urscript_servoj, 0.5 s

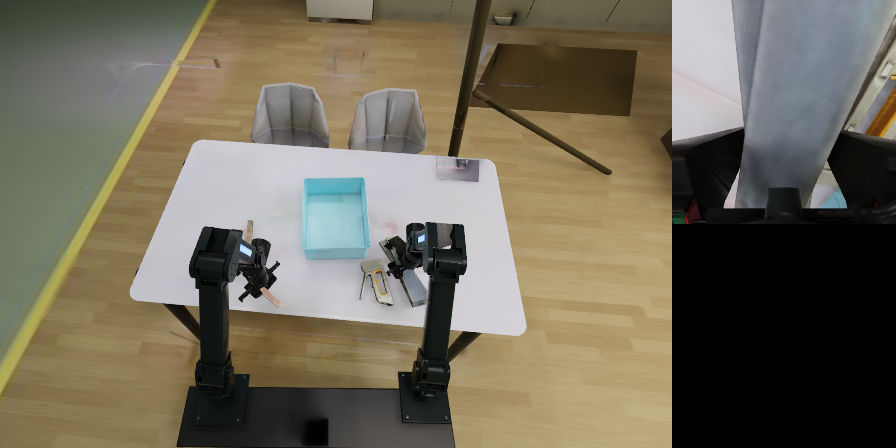R joints -3 134 75 -21 -3 -32, 402 -275 52, 10 6 -99, -47 88 1, 53. L joints -6 127 61 -20 0 -56, 329 212 62, 0 1 -100, -75 67 1, 21. Camera -152 -27 1216, 54 -1 -84, -1 -100 0
servoj([-0.0572, 2.3336, 1.3099, -0.3635, -0.0491, -0.5656]) # right
rq_move(95) # right
servoj([-0.1120, 2.2184, 1.0696, -0.3436, -0.0085, -0.9748]) # left
rq_move(193) # left

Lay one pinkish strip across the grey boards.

servoj([-0.0201, 2.2111, 1.0418, -0.2186, -0.0698, -0.7633]) # right
rq_move(215) # right
servoj([-0.0312, 2.2241, 1.1064, -0.3678, -0.0036, -0.6516]) # left
rq_move(255) # left
